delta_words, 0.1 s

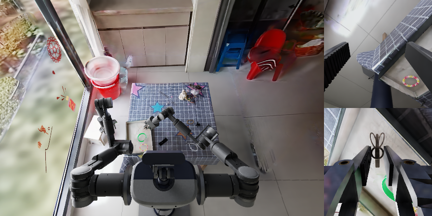R -151 1358 699, -42 88 20, 64 45 -62, 18. L -412 1243 605, 1 100 -9, 75 5 65, 74. Camera 1401, -1 84 55, 100 1 0

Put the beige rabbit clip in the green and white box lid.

R left 1 down 9 near 1 tipaway 0 close 18 L tipaway 0 close 1
